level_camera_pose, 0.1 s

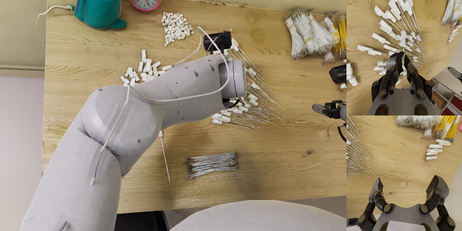R 680 743 264, 15 85 50, 92 -31 25, 121. L 399 805 319, 49 80 34, 84 -53 4, 0. Camera 857, 27 93 24, 96 -28 0
R670686316515585550592469525121 L600701330549580534584447504000

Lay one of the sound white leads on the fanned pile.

L600703329549580534585447504020
